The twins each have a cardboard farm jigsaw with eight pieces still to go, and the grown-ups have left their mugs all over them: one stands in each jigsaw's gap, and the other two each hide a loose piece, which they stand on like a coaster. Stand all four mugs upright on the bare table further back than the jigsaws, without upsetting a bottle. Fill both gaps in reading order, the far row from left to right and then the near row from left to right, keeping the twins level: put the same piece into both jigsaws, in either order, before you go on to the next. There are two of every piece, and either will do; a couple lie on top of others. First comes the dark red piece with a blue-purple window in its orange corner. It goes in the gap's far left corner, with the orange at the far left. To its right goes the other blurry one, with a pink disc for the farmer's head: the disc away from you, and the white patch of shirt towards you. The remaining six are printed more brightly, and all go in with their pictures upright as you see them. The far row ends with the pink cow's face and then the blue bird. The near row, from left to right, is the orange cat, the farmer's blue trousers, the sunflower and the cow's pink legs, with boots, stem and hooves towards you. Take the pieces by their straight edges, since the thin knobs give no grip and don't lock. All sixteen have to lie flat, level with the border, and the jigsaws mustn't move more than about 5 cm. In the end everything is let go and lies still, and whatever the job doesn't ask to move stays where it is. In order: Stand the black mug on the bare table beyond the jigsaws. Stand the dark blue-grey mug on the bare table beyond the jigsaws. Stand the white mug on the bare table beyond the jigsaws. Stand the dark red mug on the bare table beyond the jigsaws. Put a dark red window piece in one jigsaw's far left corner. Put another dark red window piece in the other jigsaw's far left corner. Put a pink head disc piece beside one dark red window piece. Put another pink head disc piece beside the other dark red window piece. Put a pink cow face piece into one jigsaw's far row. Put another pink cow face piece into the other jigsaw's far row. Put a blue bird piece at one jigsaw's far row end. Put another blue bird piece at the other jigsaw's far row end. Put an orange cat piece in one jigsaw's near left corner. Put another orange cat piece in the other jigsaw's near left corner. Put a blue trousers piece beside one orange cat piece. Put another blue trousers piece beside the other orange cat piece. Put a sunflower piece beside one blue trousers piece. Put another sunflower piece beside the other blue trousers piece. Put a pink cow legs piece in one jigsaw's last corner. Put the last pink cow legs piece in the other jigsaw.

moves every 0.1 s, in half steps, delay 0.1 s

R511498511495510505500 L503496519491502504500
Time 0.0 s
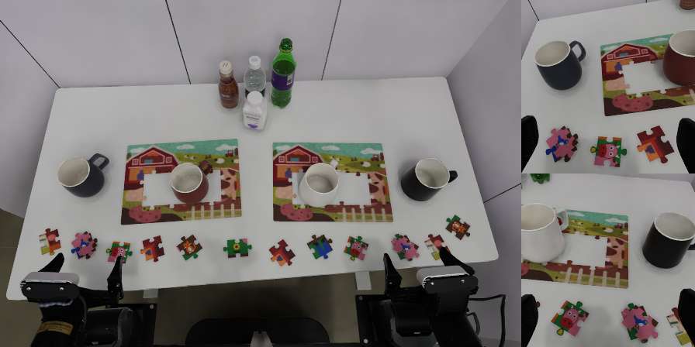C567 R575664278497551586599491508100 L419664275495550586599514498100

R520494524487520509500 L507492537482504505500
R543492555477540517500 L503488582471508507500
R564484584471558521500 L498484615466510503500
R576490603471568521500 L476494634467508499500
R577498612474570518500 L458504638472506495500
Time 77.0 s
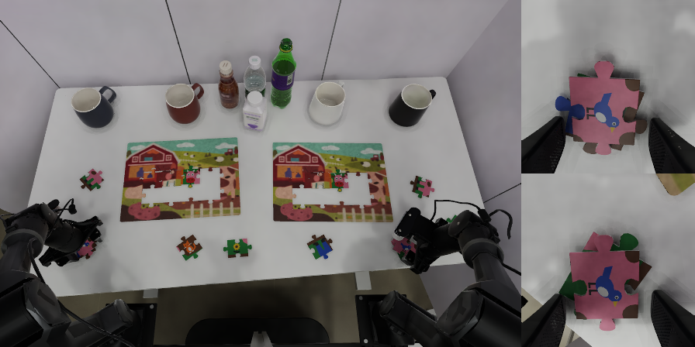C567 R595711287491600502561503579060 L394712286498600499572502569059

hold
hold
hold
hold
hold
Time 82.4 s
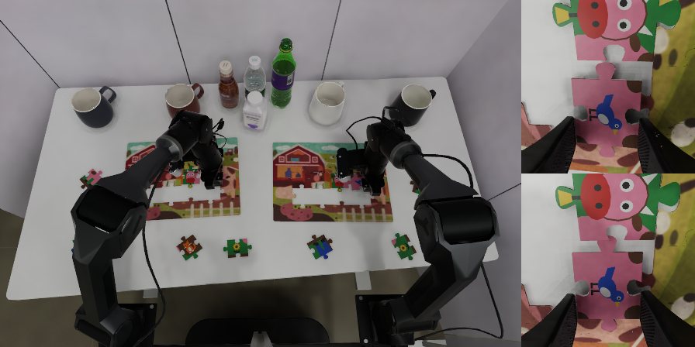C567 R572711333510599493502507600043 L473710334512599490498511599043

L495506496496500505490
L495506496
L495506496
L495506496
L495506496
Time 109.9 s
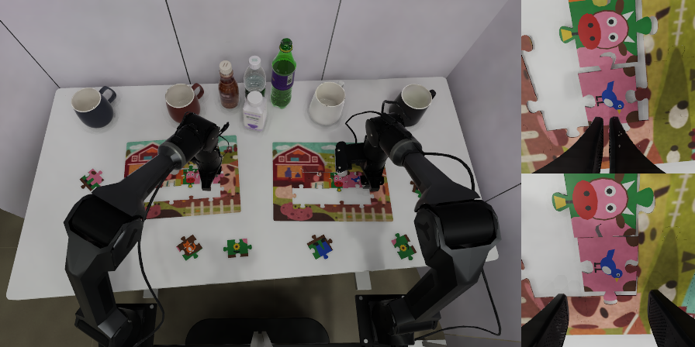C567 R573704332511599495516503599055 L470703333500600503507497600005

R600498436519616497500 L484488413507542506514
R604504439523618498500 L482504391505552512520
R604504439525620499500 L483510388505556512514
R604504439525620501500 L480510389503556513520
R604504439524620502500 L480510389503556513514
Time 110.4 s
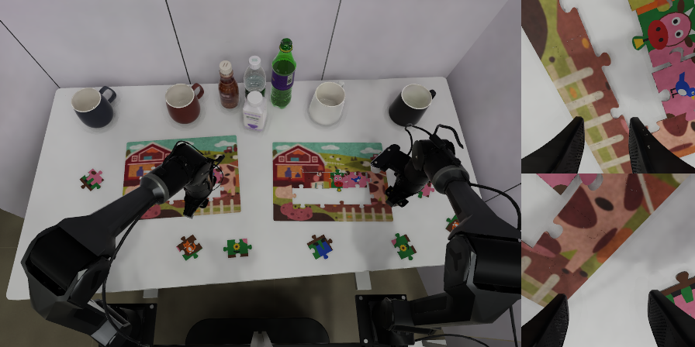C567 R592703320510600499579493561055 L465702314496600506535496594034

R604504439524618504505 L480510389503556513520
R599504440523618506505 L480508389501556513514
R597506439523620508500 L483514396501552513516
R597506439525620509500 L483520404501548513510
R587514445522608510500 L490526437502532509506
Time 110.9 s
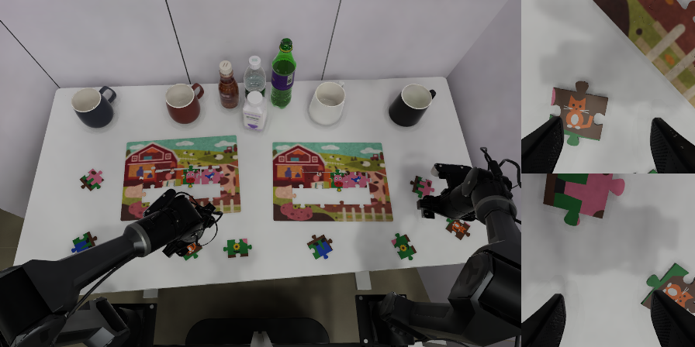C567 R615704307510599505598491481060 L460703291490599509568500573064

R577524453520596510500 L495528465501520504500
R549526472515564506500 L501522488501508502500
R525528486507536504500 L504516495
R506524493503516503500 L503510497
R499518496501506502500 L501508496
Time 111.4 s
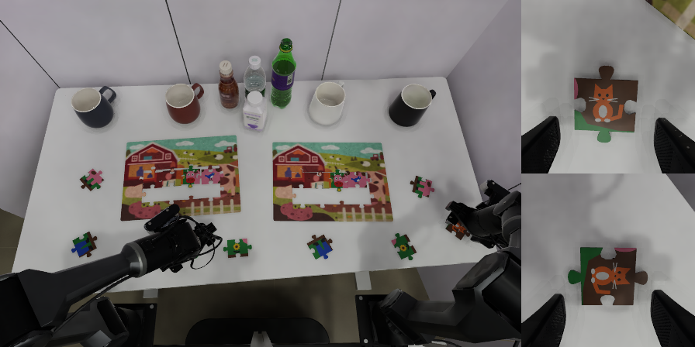C567 R627706299511599511576499435060 L458707285489599512577500564067

R499514498 L501506496
R499512498 L501506496
R499512498 L501506496
R499510498 L501504498
R499508498
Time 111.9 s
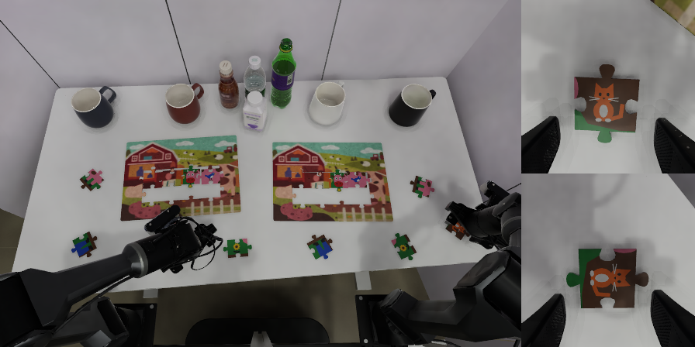C567 R627707299510599511575500434060 L459708285489599512576501564067

R498506499
hold
hold
hold
hold
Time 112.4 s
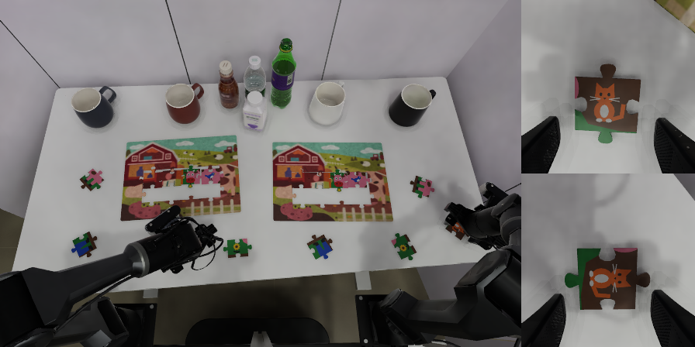C567 R627708299510599511575500434060 L458708285488599512576502565067

R498504499 L500506500499502498500
R497510497501502498500 L498510499499504496500
R499518498 L496518499499506496500
R498522499 L496522499
R502518501502502499500 L496520499
R502512501 L498516501
R502506501 L498510501
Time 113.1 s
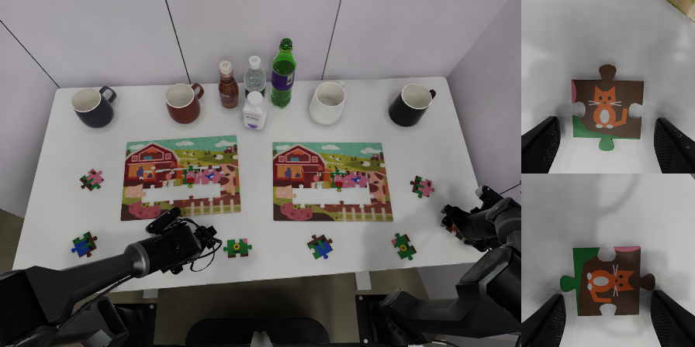C567 R626712299511599512574500433060 L458711284490599512578500563067

R500504500 L498504501
R498504499 L496502499
R499504498 L496502499
R499504498 L496502501
R499504498 L496502501
R499504498 L496502499
R499504498
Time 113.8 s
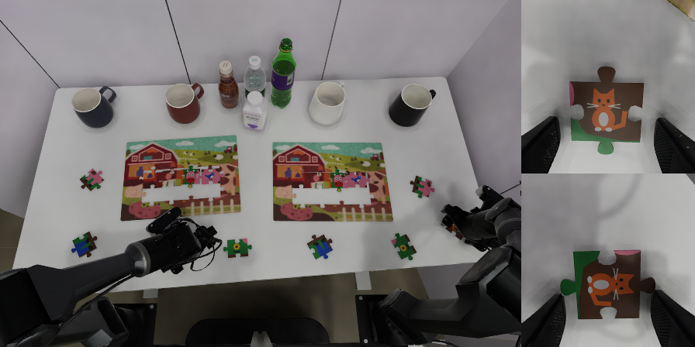C567 R627712299511599513574500432060 L458712285490599512578500563067

R499504498
R499504498
R499504498
R499504498
R499504498
R499504498498500501475 L498502499500500500473
R499504498498500501475 L498502499500500500473
R497504497498500501487 L503502503501500498485
R497504497498500501492 L506498502501500498492
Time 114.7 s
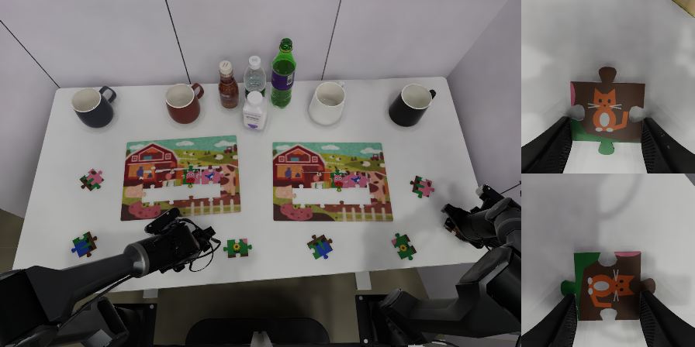C567 R627712299511598513574501432043 L457712284490599511578501563049

R497504497498500501492 L506498502501500498492
R497504497498500501492 L505498504501500498492
R499492496 L506492502
R499480496 L505486504
R468464504494478498490 L503470505
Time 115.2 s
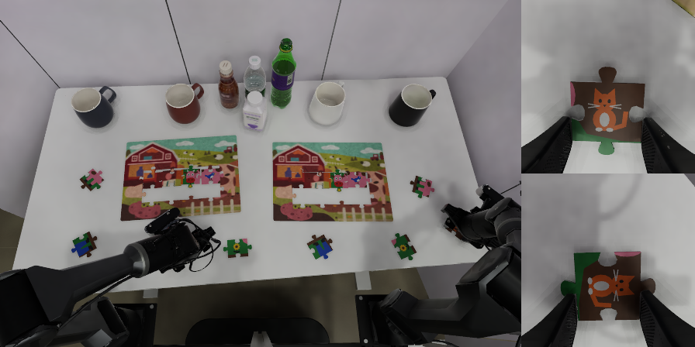C567 R627712299511599513573501432043 L457712284490599511578501562049

R440448515490456497490 L502454509501502498490
R401450527487426494490 L483452531497512497490
R376462537488406492490 L467456553493524496490
R363472539488394492490 L454468570491534495490
R357478540487392494490 L450476578489540493490
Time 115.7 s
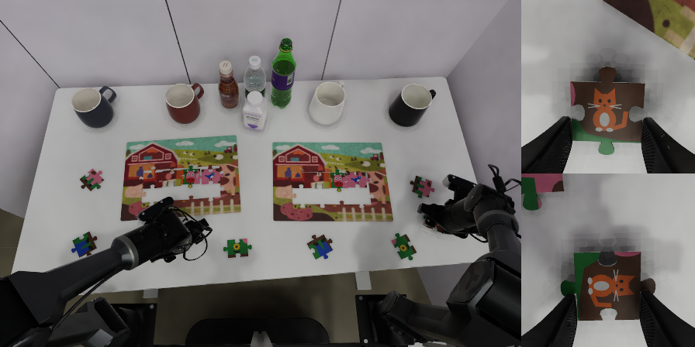C567 R609707302507600506594496466043 L452707290491599509583503556049

R357478540488392497490 L447482581489544493490
R355480539490392497490 L447486581489544493490
R356478544492392500490 L446488583489544493490
R354480548491392502490 L446488583492544492490
R353482547492390506490 L452492578492540492490
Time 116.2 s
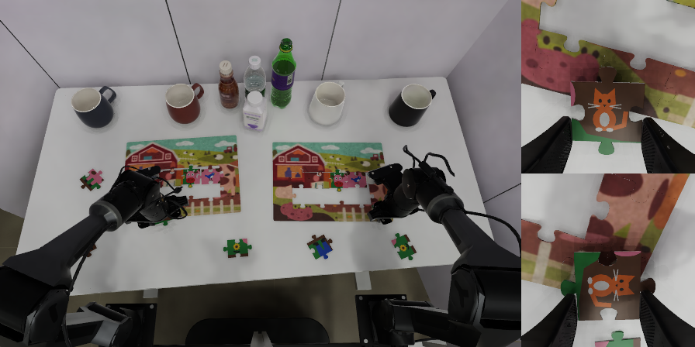C567 R576707310505600499587496548043 L437706308496600503596503527049

R351482545492390508490 L458498570494536492490
R347482543492392512490 L476506549496524493490
R343482542492392512490 L492510531498514493490
R353488539494400515490 L503508519499506496490
R360494535494406515490 L508506517
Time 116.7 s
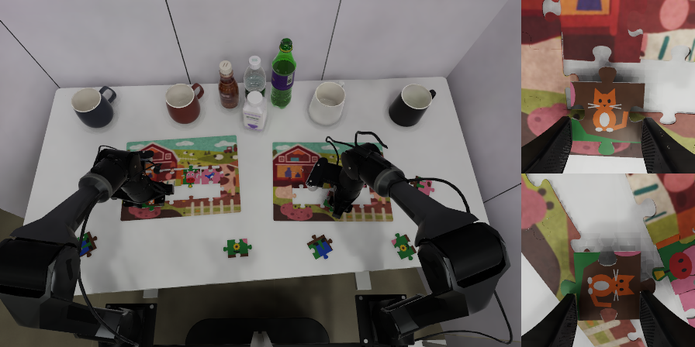C567 R549707318503600494537505593043 L430709315499600497600501510049

R404504524496436514490 L510500517505500495490
R442510513499462510490 L509498519505500495490
R471504507502484507490 L510498515
R481500509503494505490 L511496513
R482500505503496505490 L509496511
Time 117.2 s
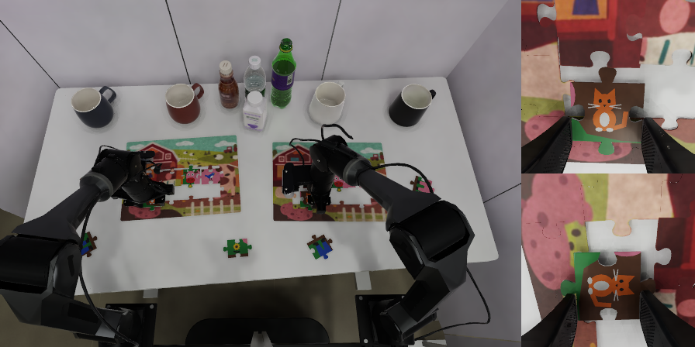C567 R536710321501600490503510599043 L430710316500600498600500509049

R482500505503496505490 L509496511
R484500504503496505490 L511496511
R484500504503496505490 L509496511
R484500504503498505490 L508498510
R484500504 L505498505
R487498503 L501498502
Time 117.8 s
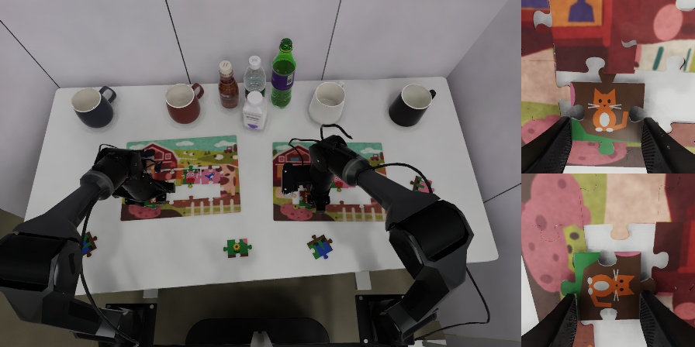C567 R536710321501600491502509600043 L431710317501600498600499510049

R489498501
R494498500
R496498499
hold
hold
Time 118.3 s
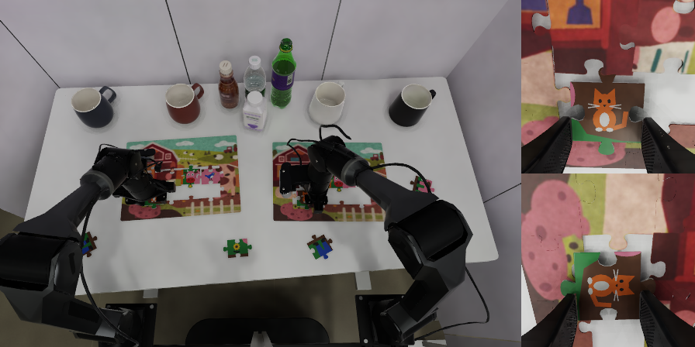C567 R534710321499600492502508600043 L431710317501600499600499510049

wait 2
R502498501
R504498499
R508498500
R512498501498500499490
R516500502
R522502504
R519502507
R518502511
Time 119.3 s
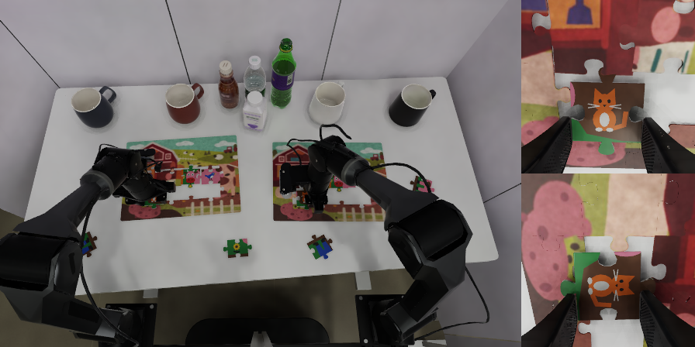C567 R534710321498600491500509600043 L431710317501600499600499510049

R517500515
R516500517502504499490
R517500515
R515500512
R516500511
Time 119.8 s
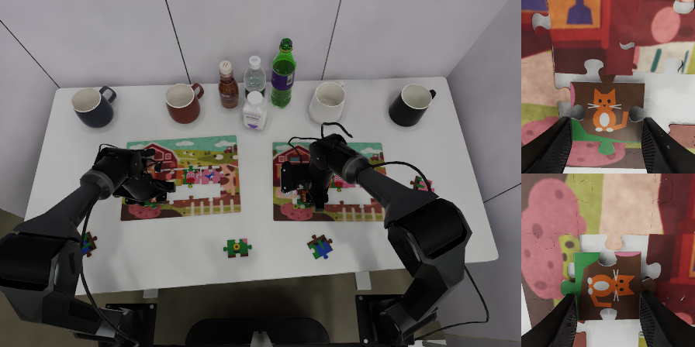C567 R534710322498600491499509600043 L431710317501600499600499510049

R516500511
R516500511
R516500509
R512500508
R509500505
R506500502
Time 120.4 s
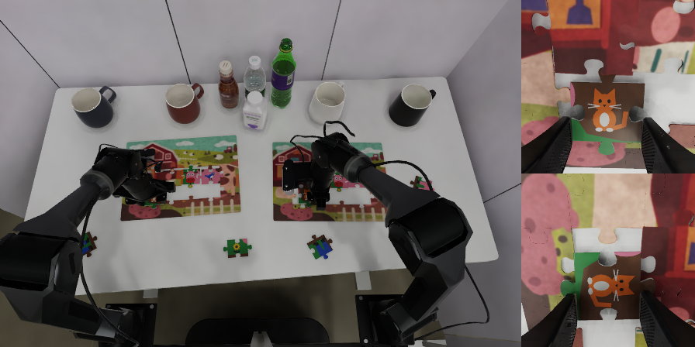C567 R535711323498600491501509600043 L431710317501600499600499510049

R504500501
hold
hold
hold
hold
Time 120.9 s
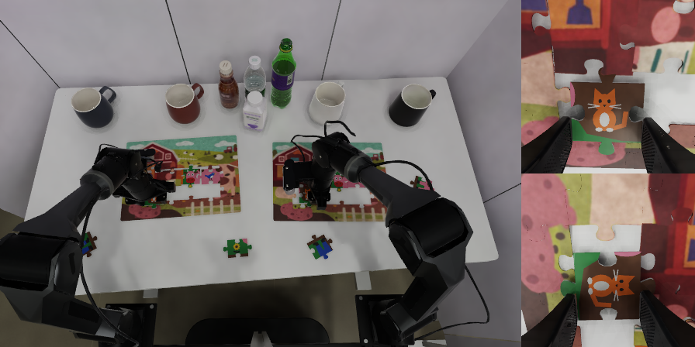C567 R536711323498600492501508600043 L431710317501600499600499510049

L499500502
R498502499 L498500501
R492502498 L495502505
R488502497 L490502506
R483502495500502500490 L487502511
R477502494 L486502513502500501490
R472502495 L488504515
R471502494 L490504514
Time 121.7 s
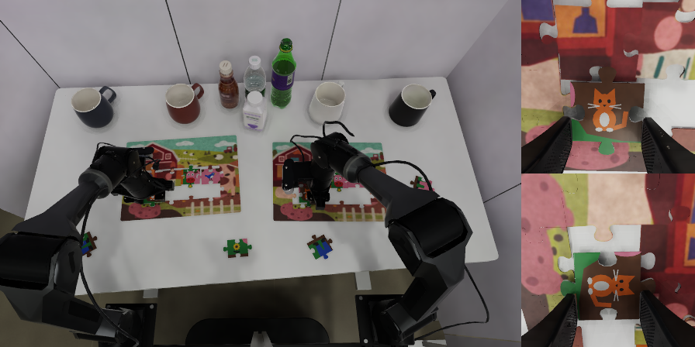C567 R535710324499600492504508600043 L430710318502600500600498509049

R473502493 L491504512
R475502491 L492504508
R479502492 L495504505
R480502490 L495504503
R482502491 L496506501
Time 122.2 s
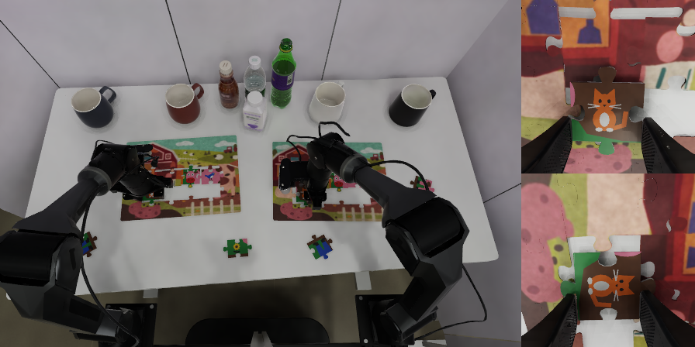C567 R534710324499600493504507600043 L429710320502600500600498509049

R482502491 L496506501
R486502492 L496504501
R489502493 L496504499
R493502496 L498504499
R495502496 L499504498
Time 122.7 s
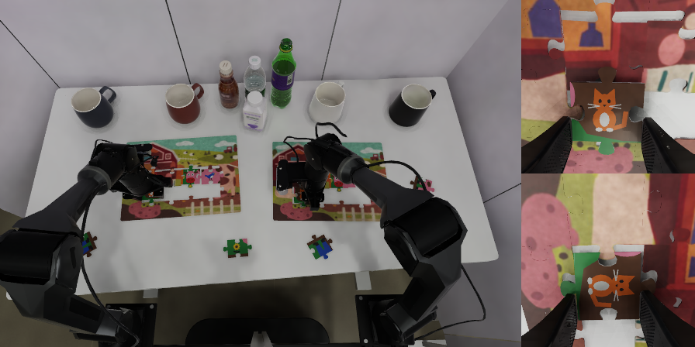C567 R532711323499600493503507600043 L429710320502600500600498509049

hold
hold
hold
hold
hold
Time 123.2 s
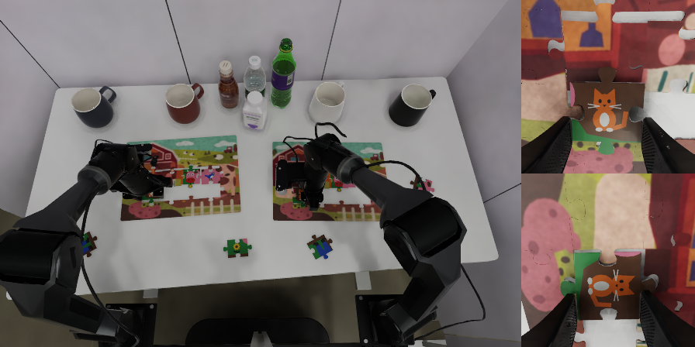C567 R532711323498600493503507600043 L428710321502600500600498509049

L499496498
L498488499
L501476496
L504466493
L511470482499500502490
L517478476501502504490
L517496482
L511512484
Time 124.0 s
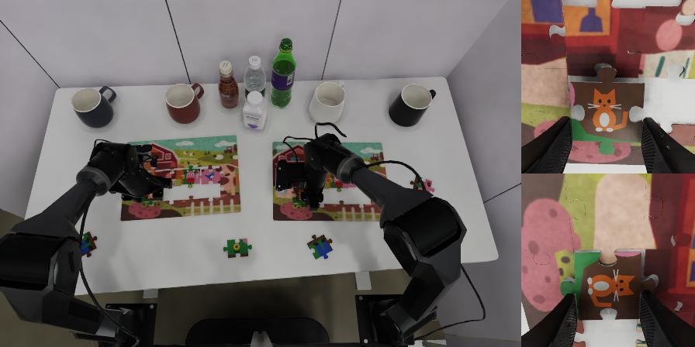C567 R532711323498600493503507600043 L429708318501600498600500509049

L506512493
L504508501
L505502504
L505498504
L506496502
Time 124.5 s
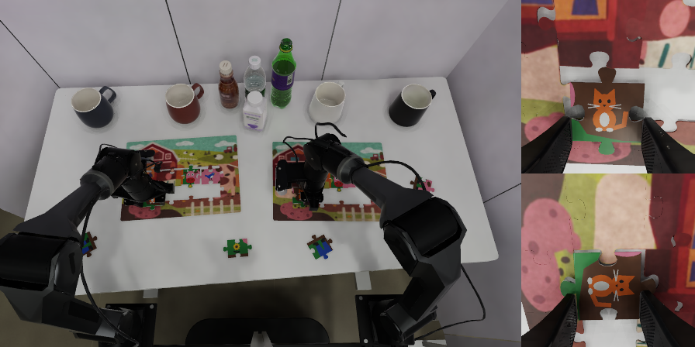C567 R532711323498600493503507600043 L430710316500600497600500509049

L504496501
L504498501
L504496501
L504496501
L504498501
hold
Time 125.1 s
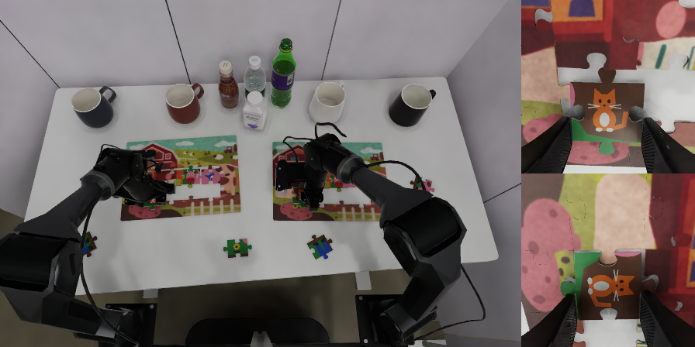C567 R532711323498600493503507600043 L430710316499600498600501509049

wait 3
L498498501
L498500501
L493500504
L490500508
L488500513
L487500519
L488500522502500499490
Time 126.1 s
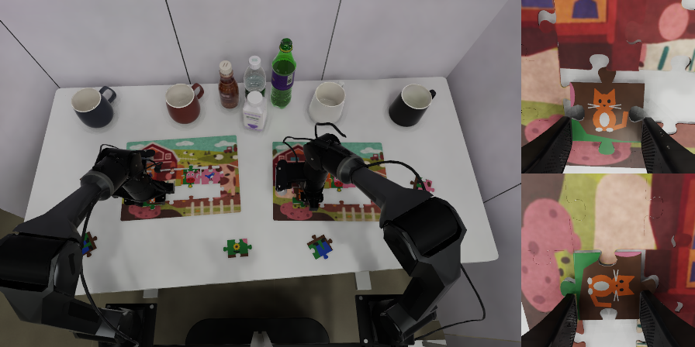C567 R532711323498600493503507600043 L430710317499600498600501509049

L490502520
L493500517
L496500515
L497500512
L498502508
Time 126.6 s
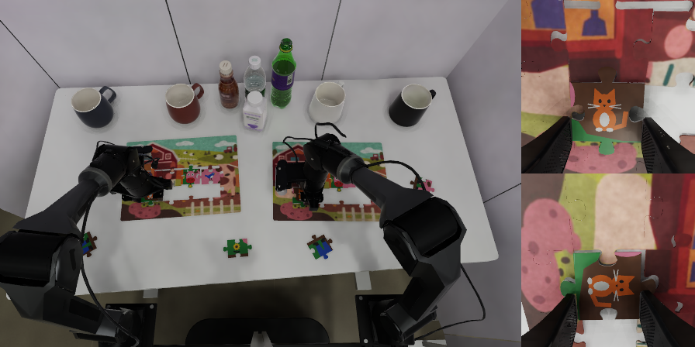C567 R532711323498600493503507600043 L428710319500600500600500509049

L498502506
L498502506
L499502504
hold
hold
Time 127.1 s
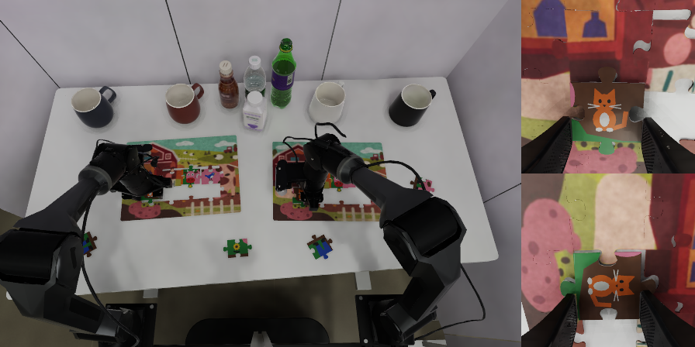C567 R532711323498600493503507600043 L428710320500600500600500509049

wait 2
L501496498
L500490500
L503476497
L506466493
L514474485
L522484479499498498490
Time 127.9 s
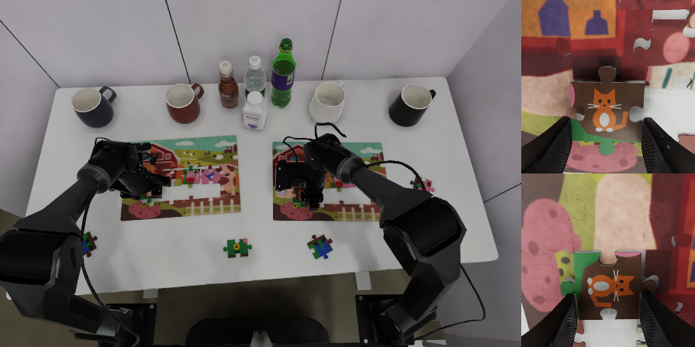C567 R532711323498600493503507600043 L428708320499600499600501509049

L521502483
L515518483
L509518488
L506516493
L505510495
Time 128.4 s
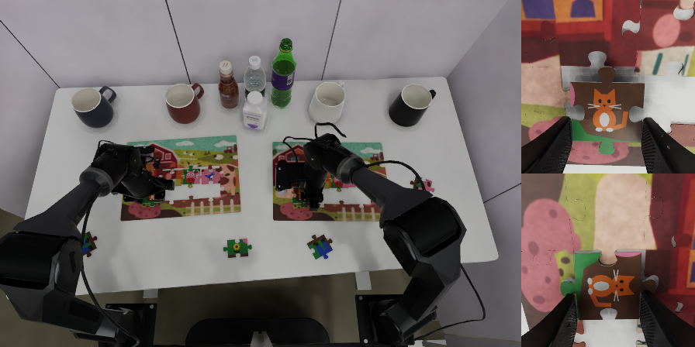C567 R532711323498600493503507600043 L430709318500600498600500509049

L505506497
L505502495
L505502495
L505502497
L505502497
L505500497
L503500497
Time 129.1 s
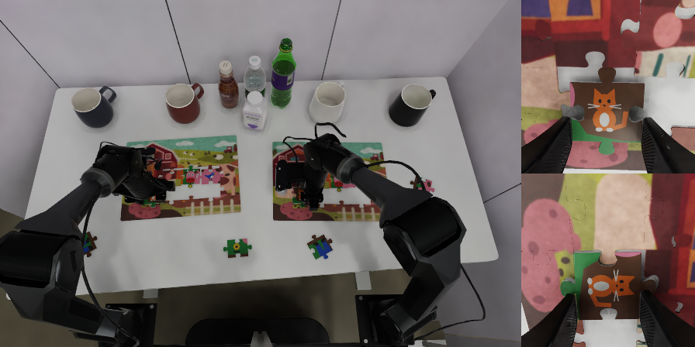C567 R532711323498600493503507600043 L430710318500600498600500509049

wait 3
L499498502
L498498501
L495500503
L491500504
L485500508
L484500512
L483500516
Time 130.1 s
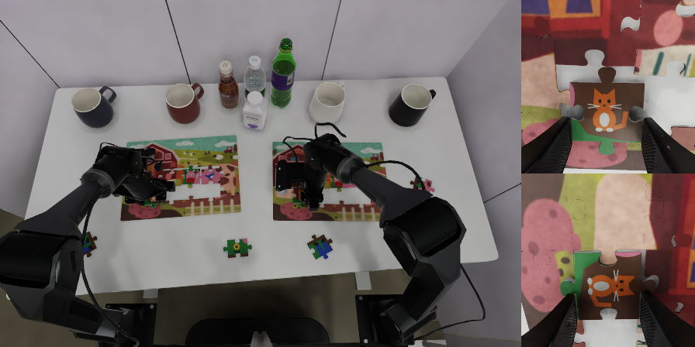C567 R532711323498600493503507600043 L430710317501600498600500510049

L487500517502502501490
L491500516
L492500514
L494500513
L495500509
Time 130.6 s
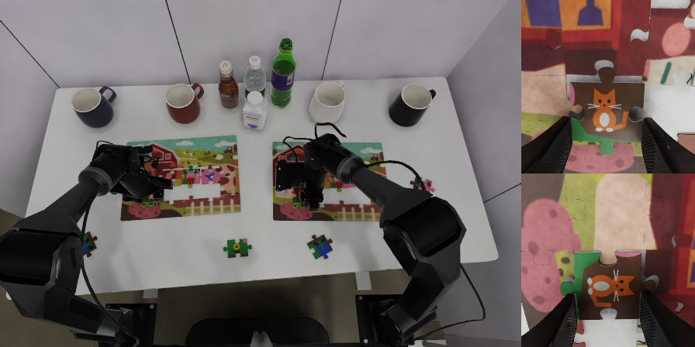C567 R532711323498600493503507600043 L429710319501600498600499509049

L495500509
L496500507
L496500507
L496500505
L495500503
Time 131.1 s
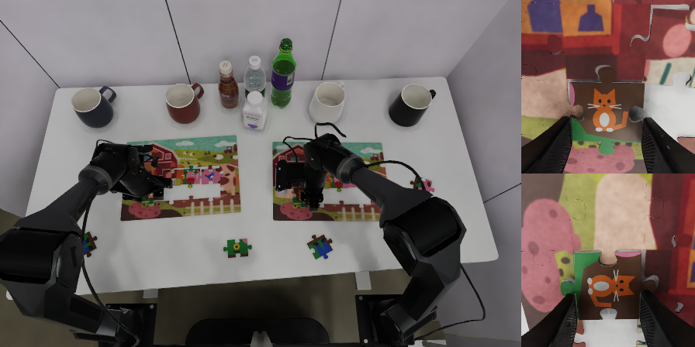C567 R532711323498600493503507600043 L428710320501600499600499509049

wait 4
R499500502
R497502503
R497502503
R495500505
R495500505
R495500505
R496500505
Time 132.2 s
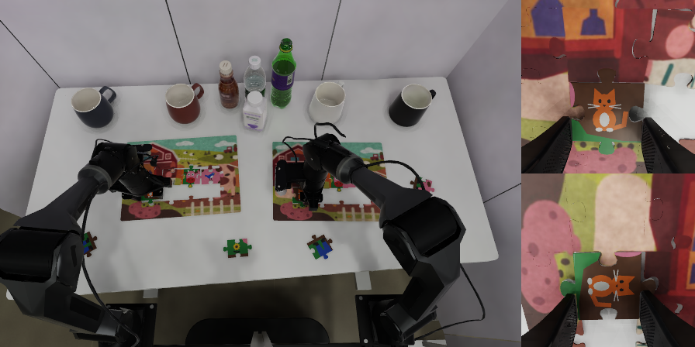C567 R531711323498600493502507600043 L428710320501600499600499509049

R496500505
R499500504
hold
hold
hold
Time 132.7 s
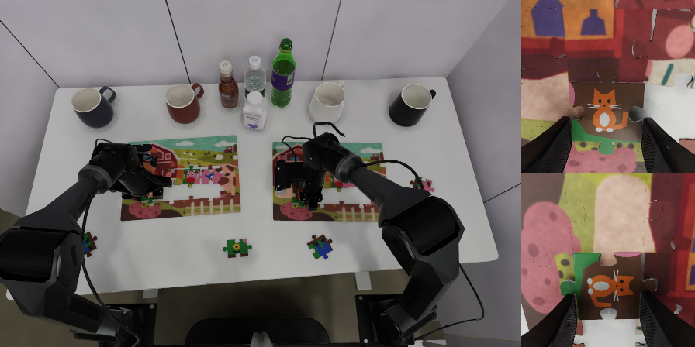C567 R531711323499600492502508600043 L428710320501600499600499509049

R499502502502502501514 L500500500500500500514
R500500500502502501514 L500500500500500500513
R500498500502500501509 L500500500500500500509
R500498506
R500498506
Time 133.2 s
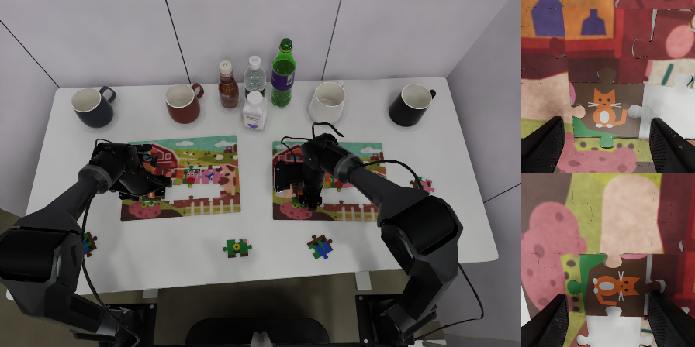C567 R531711322499600491502509600055 L428710320501600499600499509060

R502498507
R501488504 L500490500
R499478504 L500480500
R499480504 L500482500
R499482504 L501486498
R498482506 L501492496
R498482506 L501492496
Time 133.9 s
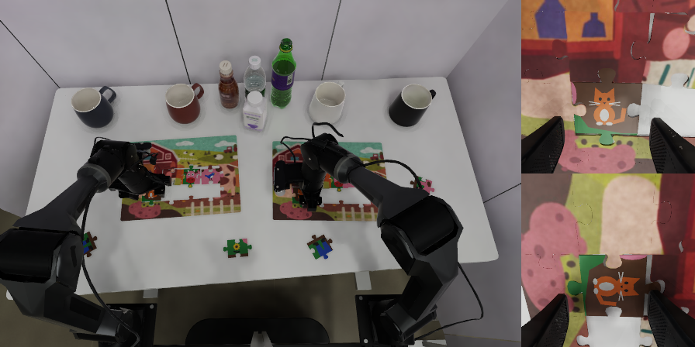C567 R531711322499600491502509600055 L428709321501600499600499509060

R498482506 L501494498
R498482506
R498482506
R500484506
R500486506
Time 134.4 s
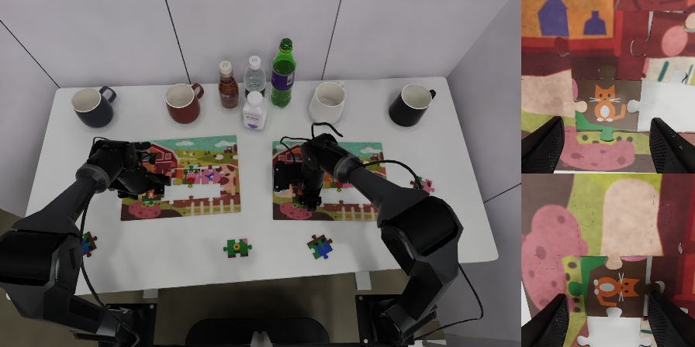C567 R530711323499600492502508600055 L428708320501600499600499509060

R503490505
R503494503
R504498501
hold
hold
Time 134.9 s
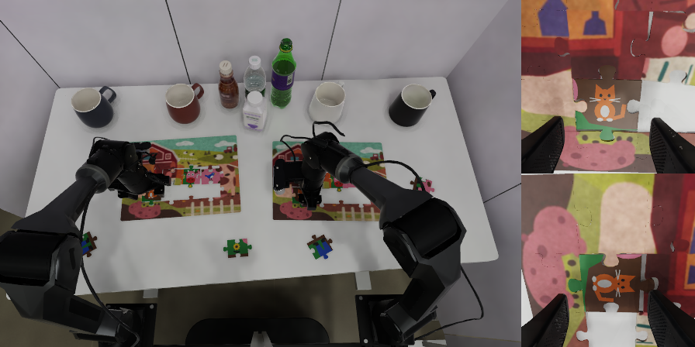C567 R530709323498600493502507600055 L428708320501600499600499509060

hold
L504488499
L510476501
L561476510500498500496
L613482520
L649492524500498500492
L660500523498498501494
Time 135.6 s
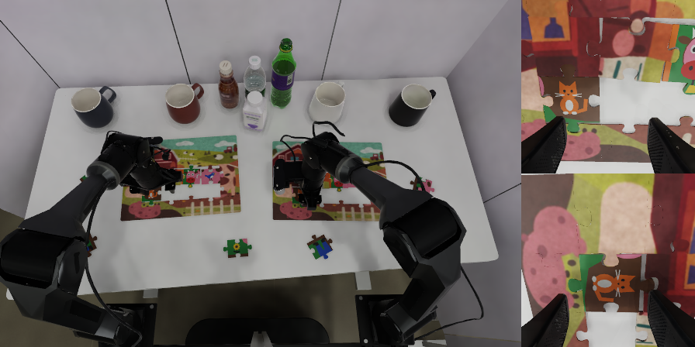C567 R530709323498600493502507600055 L439704323501600500600499508056

L634514518497498503495
L606524512
L561532506
L530536504
L509536505
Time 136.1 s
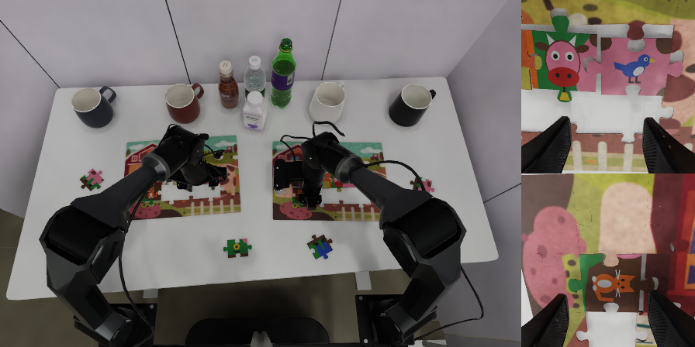C567 R530709323498600493502507600055 L462707325500600498600500509050

L505536505
L505530505
L503526503
L501518504
L500514508
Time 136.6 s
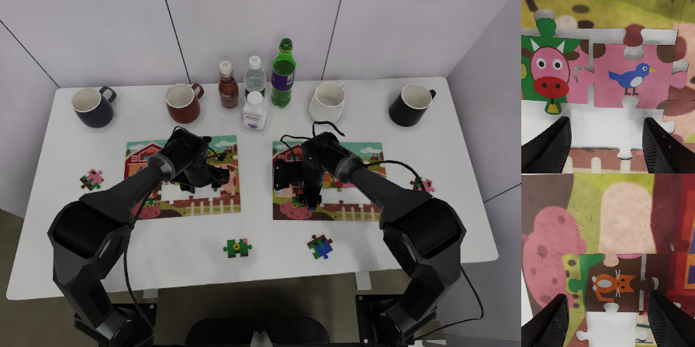C567 R530709323498600493502507600055 L463710326500600498600500509050

L499512512
L499510518
L499508520
L499506520
L498504516
